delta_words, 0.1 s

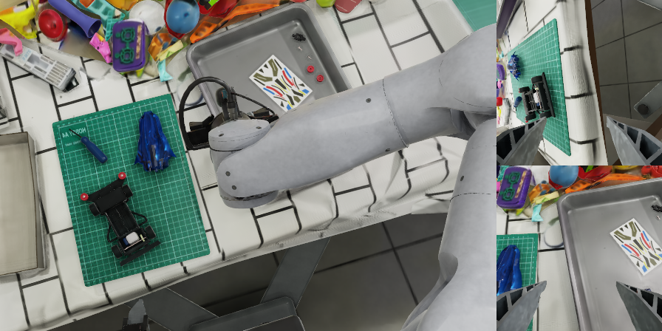R -33 985 307, -10 86 49, 98 0 20, 66. L -175 1061 -1, -9 67 74, 8 74 -66, 58. Camera 1105, 0 97 23, 100 0 0

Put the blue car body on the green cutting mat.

R right 5 up 2 tipaway 0 open 1 L right 0 tipaway 0 open 1
